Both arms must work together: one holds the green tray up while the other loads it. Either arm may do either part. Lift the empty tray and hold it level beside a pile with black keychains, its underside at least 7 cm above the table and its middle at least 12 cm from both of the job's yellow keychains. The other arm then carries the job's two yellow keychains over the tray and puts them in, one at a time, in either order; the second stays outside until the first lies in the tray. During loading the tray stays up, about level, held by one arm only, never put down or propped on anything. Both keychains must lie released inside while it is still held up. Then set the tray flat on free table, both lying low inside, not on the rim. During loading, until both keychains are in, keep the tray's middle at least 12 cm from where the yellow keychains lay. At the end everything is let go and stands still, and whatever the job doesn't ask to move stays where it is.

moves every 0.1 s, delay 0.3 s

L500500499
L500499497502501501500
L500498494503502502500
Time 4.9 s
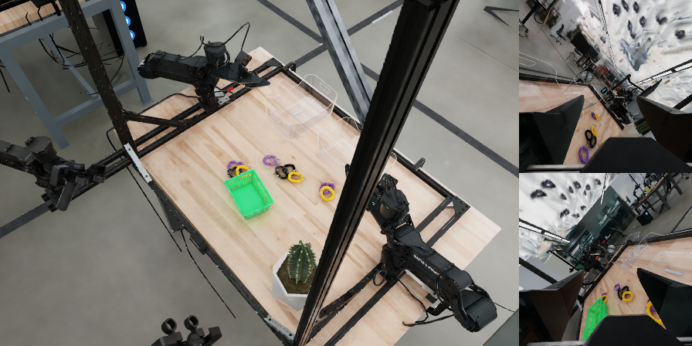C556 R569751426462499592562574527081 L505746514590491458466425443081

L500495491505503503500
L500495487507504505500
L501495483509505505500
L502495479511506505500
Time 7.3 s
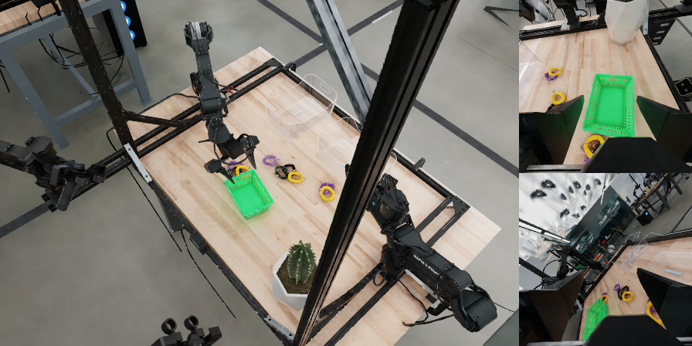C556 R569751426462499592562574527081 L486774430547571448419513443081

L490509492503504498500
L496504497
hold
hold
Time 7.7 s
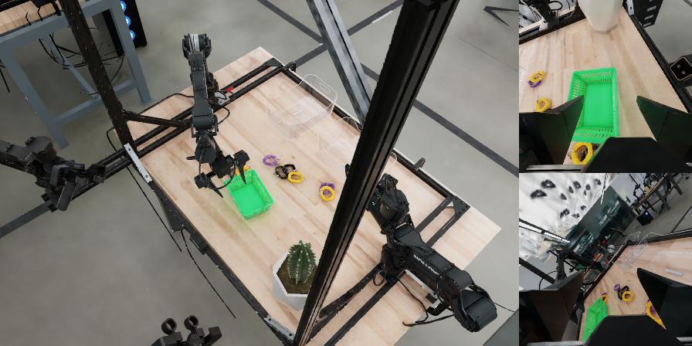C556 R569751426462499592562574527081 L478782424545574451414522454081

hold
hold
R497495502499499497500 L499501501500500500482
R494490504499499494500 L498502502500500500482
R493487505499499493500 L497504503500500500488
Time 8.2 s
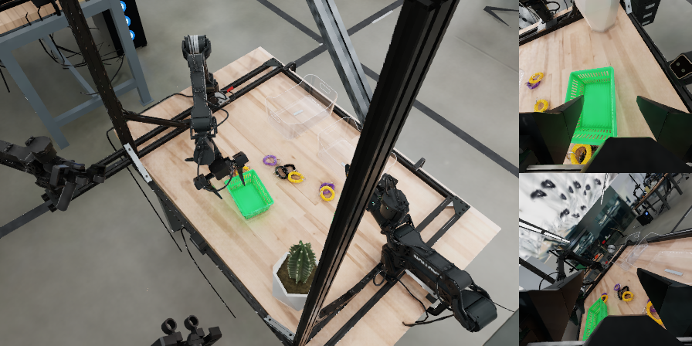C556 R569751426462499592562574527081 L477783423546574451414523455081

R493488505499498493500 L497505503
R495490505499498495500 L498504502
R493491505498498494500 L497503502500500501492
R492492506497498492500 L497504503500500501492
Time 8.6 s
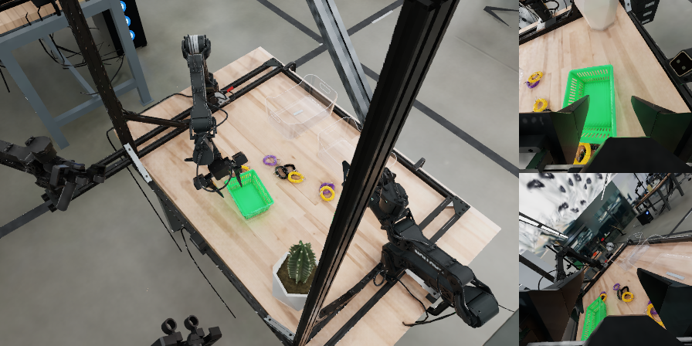C556 R567747427460503592567569527081 L477784424546574451414524456063

R490491506498497491500 L497504503500500500495
R492492506498498493500 L496505503
R491492506498497493500 L498505502500500500490
R490492507498497492500 L500505501500500500490
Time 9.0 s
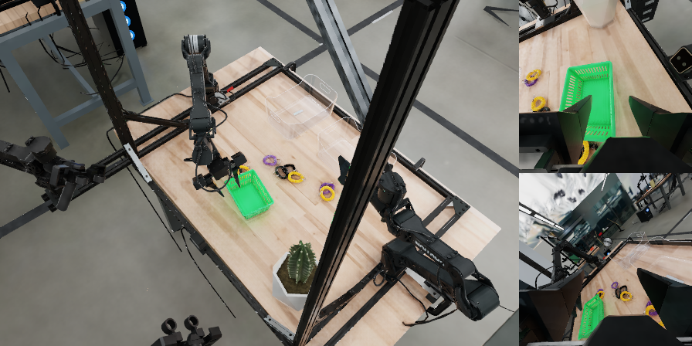C556 R564743429458510590573563527081 L476785425545575451413524456056

R490492507498497491500 L501506501500500500494
R492494505498497492500 L501506501
R491495505498497492500 L501505501500500500493
R490495507497497492500 L501506501500500500493
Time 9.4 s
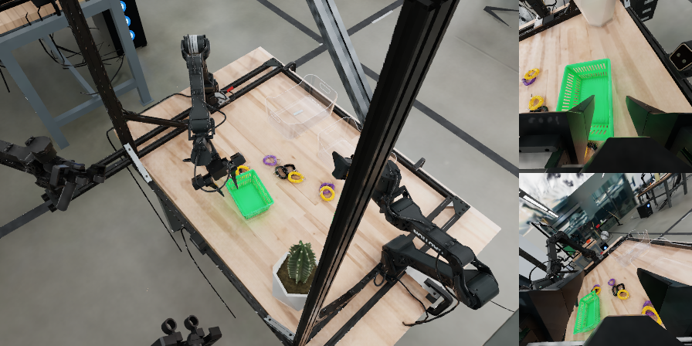C556 R560741432456519588578556528081 L475787426545574451414524456046

R488493507497496491500 L501507500
R492495506498497493500 L501505500
R491496505498496493500 L501505501500500500493
R490496506498496492500 L501506501500500500493
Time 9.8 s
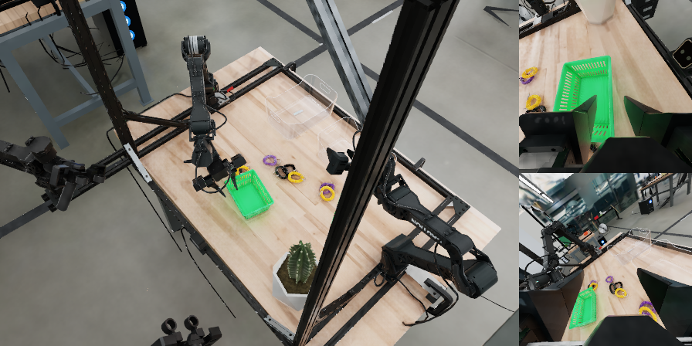C556 R556739435455527585583547529081 L476789426545574451414524456040

R489495507497496491500 L502508501
R492497505498497494500 L501505500
R491497505498496494500 L500505501500500501493
R489498506498495492500 L501506501500500501493
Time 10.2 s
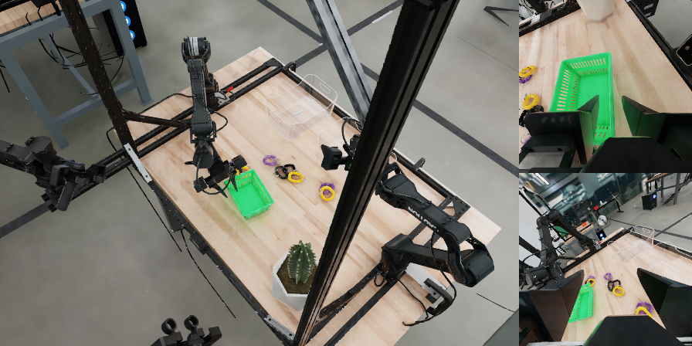C556 R552737437453535581586539533081 L476791426546574451414524456034

R487496507498494491500 L501508501
R492497505498497494500 L501505501
R492498505498496494500 L501505501500500500491
R489499505498495492500 L502506501500500500491
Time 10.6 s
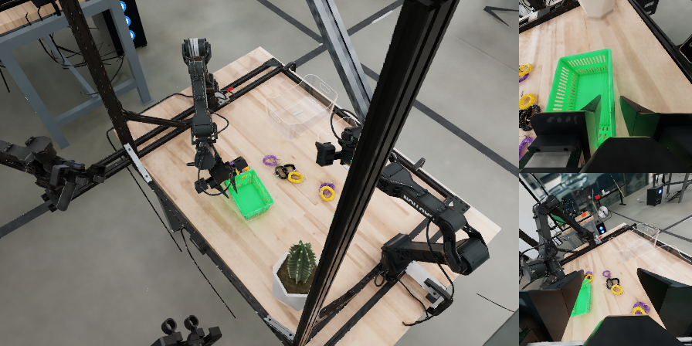C556 R548736439452542577588531537081 L476793426545574451413523456027

R487498507498494491500 L501508501500500500494
R492499504498496494500 L500505501
R492500504498496494500 L500502501500500500482
R489500505497495493500 L500501501501500500482
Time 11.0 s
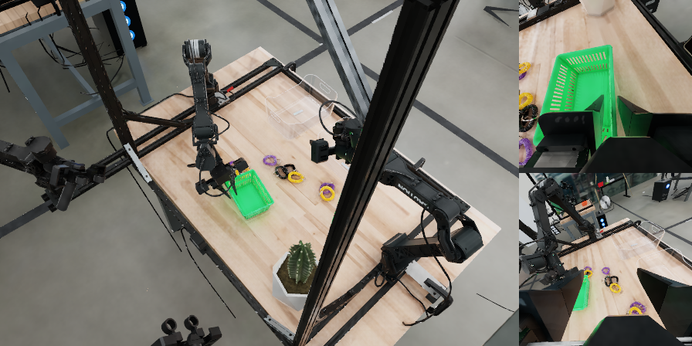C556 R544736441452550572588524542081 L477795426545574451413523455019

R487500507497494492500 L500501500501500500492
R487501506497493491500
R487501505497493491500
R488502505497493491500
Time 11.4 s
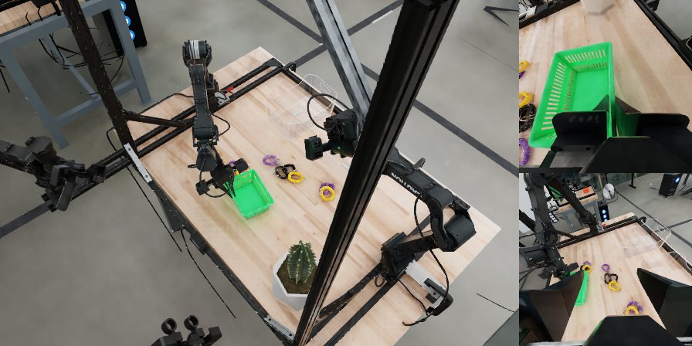C556 R540736444452557567587517547081 L477796427545575451413523456005

R488503505497493491500 L500495501
R486504504497492491500 L500490501
R487503504497492492500 L500488500
R488504504497492493500 L500487499
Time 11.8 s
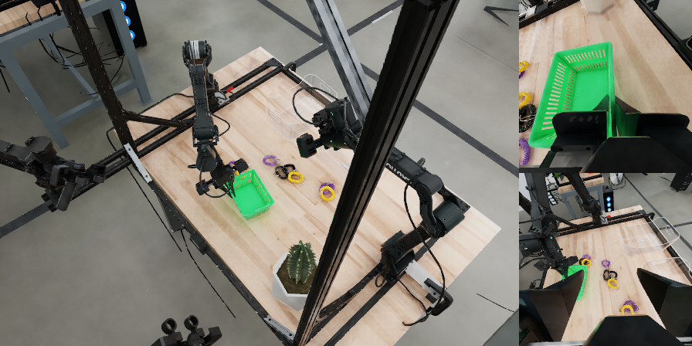C556 R535737446454566559583509555081 L477796427545575451413523456005

R487505503497492492500 L500487500
R488505503497493492500 L500487500
R488506502497492493500 L500487500
R488507503496491493500 L500486500
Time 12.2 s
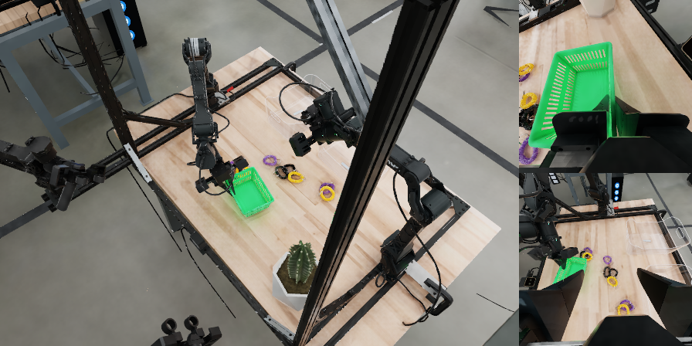C556 R530738447455573551577503564081 L477792427545575452413523456005

R489507501496492493500 L501486499
R490506501497493493500 L501488500
R491507501497493494500 L500488500
R491507501497493494500 L500489500
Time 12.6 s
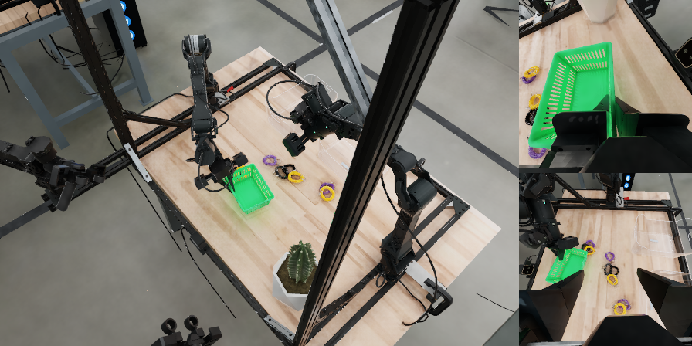C556 R525741448458580542569499572081 L477788427545575452413523456005

R493506500498494495500 L500491499
R494505500498495496500 L500492500
R494505499498495496500 L500492500
R495505500498495497500 L500492499
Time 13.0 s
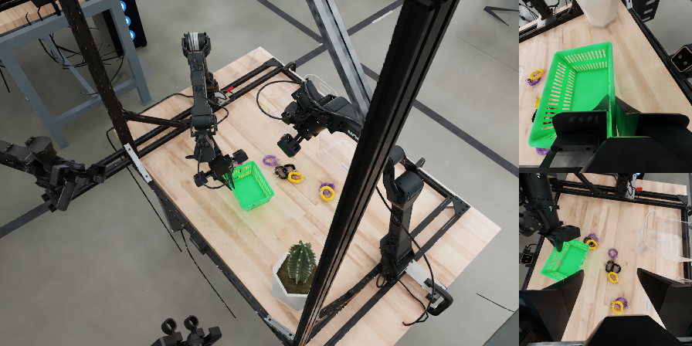C556 R521744449461586534562497579081 L477784427545575452413523456005

R496505500498496497500 L500492499
R495504500498496497500 L500493500
R496503500498496498500 L500493500
R498503500499497498500 L500495499
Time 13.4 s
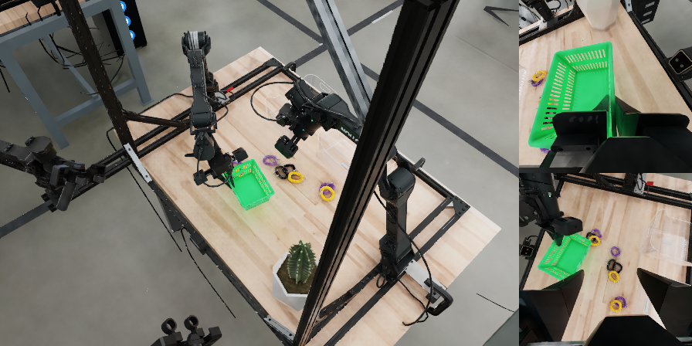C556 R519746448463588529556496583081 L477781427545575452413523456005

R497503500499498499500 L500495499
R497503499499497498500 L500495500
R497504500499497498500 L500494500
R497504499498497498500 L500494500
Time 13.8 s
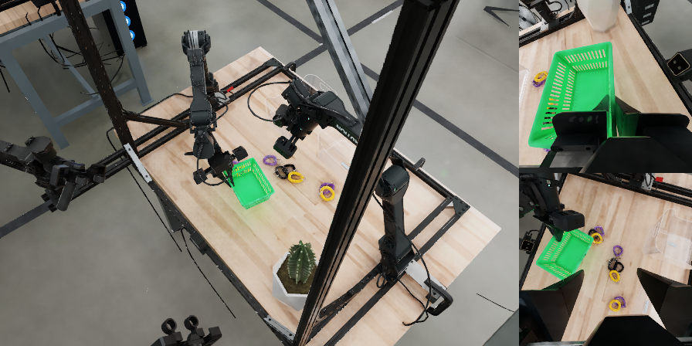C556 R518747448465590525552496585081 L477779427545575452413523456005

R497504499498497498500 L500494500
R497503499499497498500 L500494500
R497504500499497498500 L500494500
R497504499499497498500 L500495499
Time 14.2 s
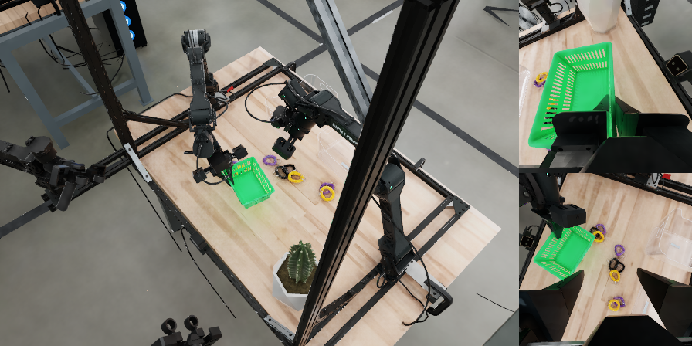C556 R517748448466591522548497587081 L477778427545575452413523456005

R498503500499497498500 L500495499
R499502500 L500497500
L500498500
L500498499
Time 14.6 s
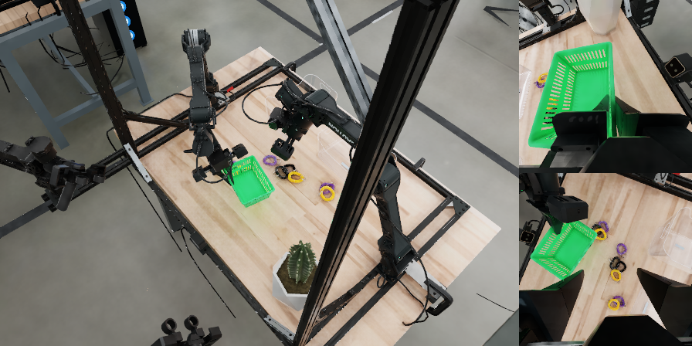C556 R516750448468593519545497590081 L477776427545575452413523456005

hold
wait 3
R496504502501497500486 L498499498500499500496
R492508503502493500486 L496499497500498500496
R490510504502491500491 L496500496500497500496
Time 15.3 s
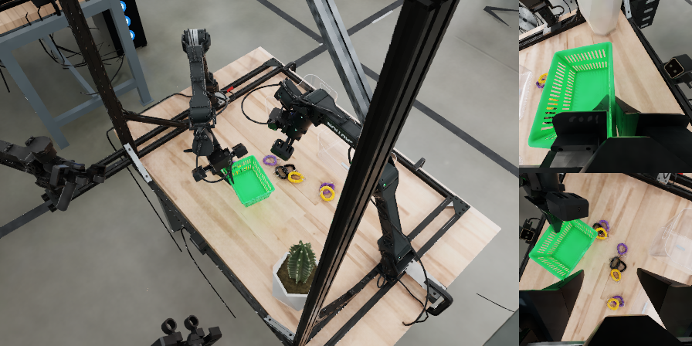C556 R515750447468593518543497590081 L477776427545575451413523456005

R490511505502491499500 L496501496
R494506503502495499500 L497500497
R495507503502495500486 L497500497500498500496
R493509503502493500486 L496500496
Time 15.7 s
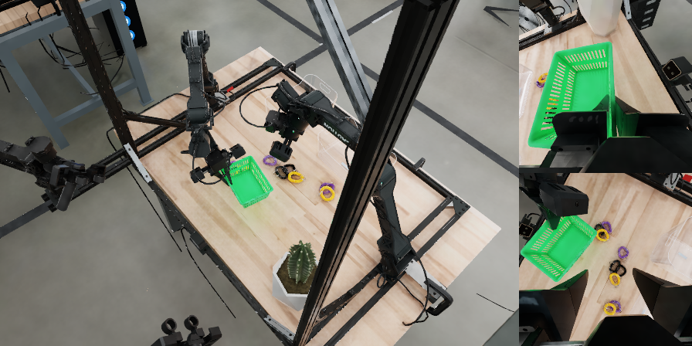C556 R513754449467593517535495594067 L475775425546575452414524454005

R491511504502492500492 L495500495500497500496
R491510504502491500500 L496500496
R493506503502494500500 L498500498
R494506502502495500485 L497501497500498500496
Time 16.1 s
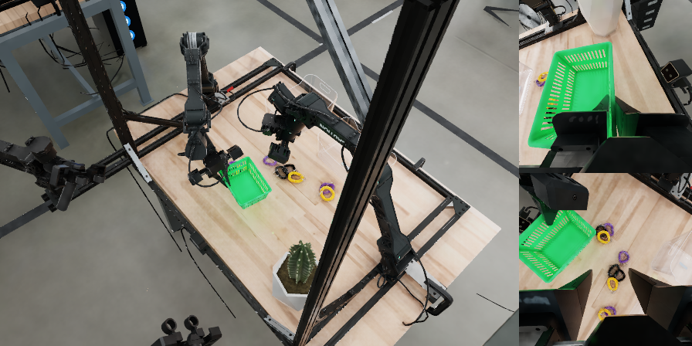C556 R510757450466593516526493596054 L474775424547575453416524452005

R492509502502493500485 L496501496
R491512503502491499491 L496500496500497500496
R491511503503491500500 L495501496
R494506502502495500500 L497500497
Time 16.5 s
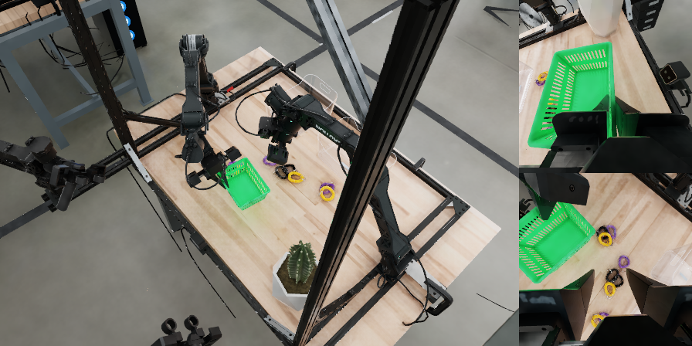C556 R507760451464592515518491598044 L473775423549575454417524450005

R494507502502495500486 L498500497500498500496
R493510503502493500486 L497501497
R491512503502492500491 L495501496500497500496
R492512503502491500500 L495500495
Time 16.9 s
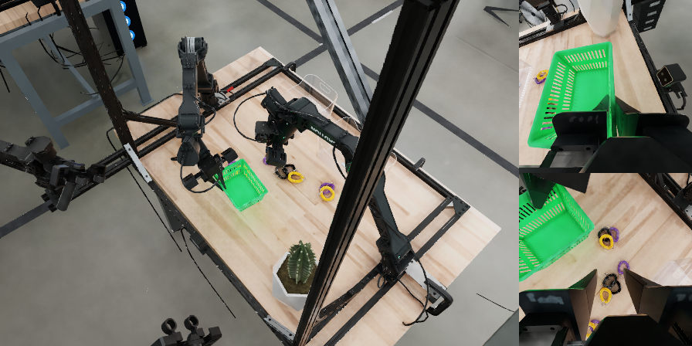C556 R504765452463592514507488599036 L471775421550575456418524448005

R495506503502495500500 L497500497
R494506502502495500500 L498501498500498501496
R492509502503493500500 L497500497
R492512503503492501500 L496500495500497500496
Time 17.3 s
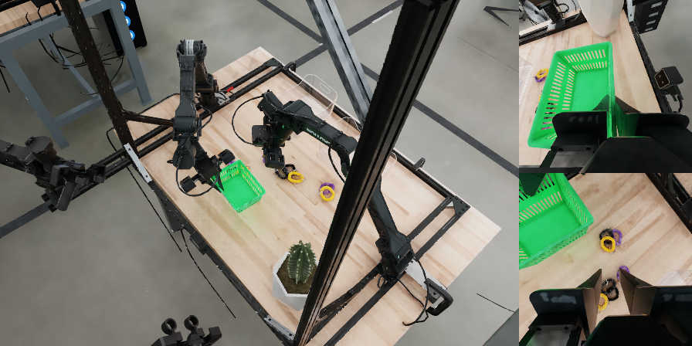C556 R501769453462592512497486599025 L469775419551574457420523445005

R492513502503491500500 L495500495
R495508501501494500500 L497501497
R495507501502495500500 L497501497500498500496
R493509502503494501500 L496501496
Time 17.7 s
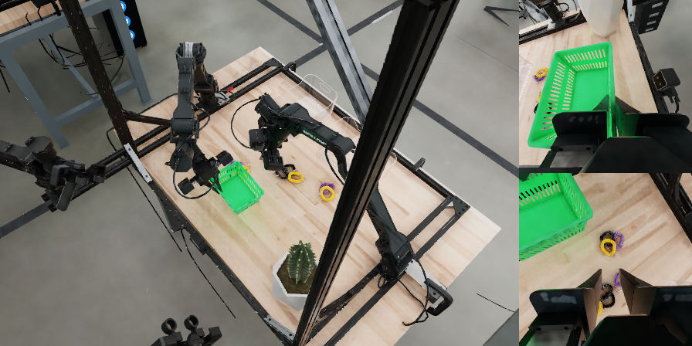C556 R499773453460591511487482598025 L468775418552575458421523443005

R493513502503492500500 L495501496500497500496
R493513502503491500500 L495500496
R495508501501495500500 L498500497
R495507501501496500500 L498500497500498500496
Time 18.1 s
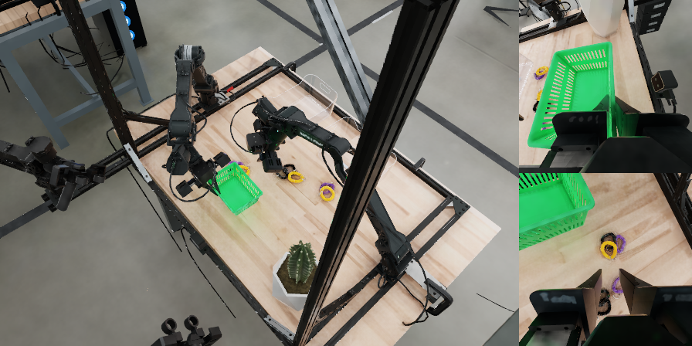C556 R496777454459591510479480596025 L466775417553575460422523441005

R495508500502495500500 L498501497
R495509501502494501500 L496501498
R496509501502494500500 L497500498500498500496
R496508501502495500500 L498500498
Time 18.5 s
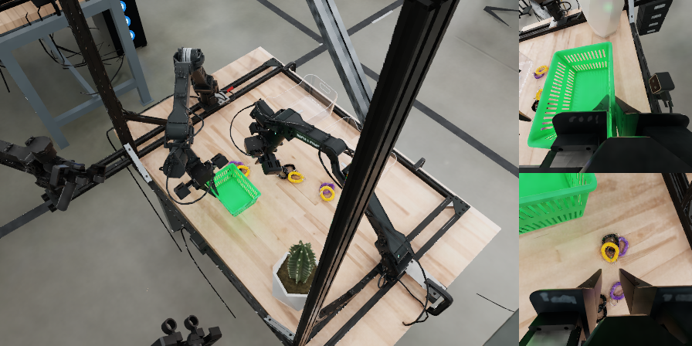C556 R494781454458590509471478593025 L465775415554574461424523439005

R496506501502496500500 L498501497
R497504500501497501500 L498501498
R497505500501497500500 L498500498500499500496
R497505500501497500500 L498500499
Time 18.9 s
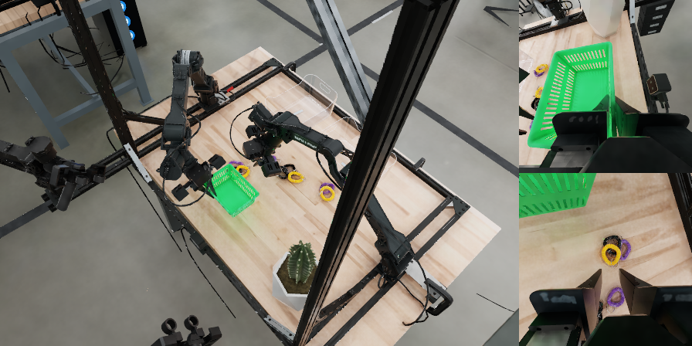C556 R493784454457590508464475590025 L464775414555574462425523438005

R497504501501497500500 L499501498500498500496
R498504501501497500500 L498501498
R498504501501497501500 L498501498
R498504500501497501500
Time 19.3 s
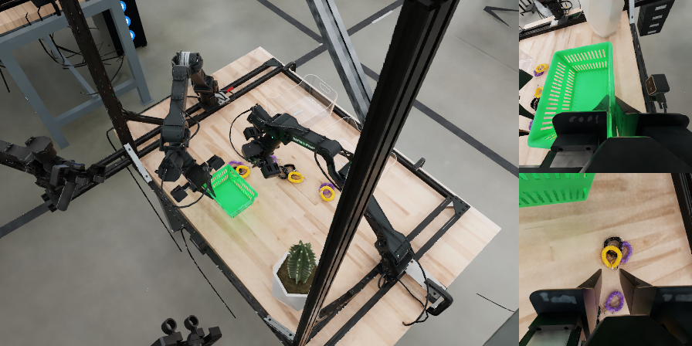C556 R492786454457590507460474588025 L463775414555574462426523437005

R498505500501497500500 L499501499501499500496
R497504500501497500500 L498501499
R498504501501497500500 L498500499
R498504501 L499501498
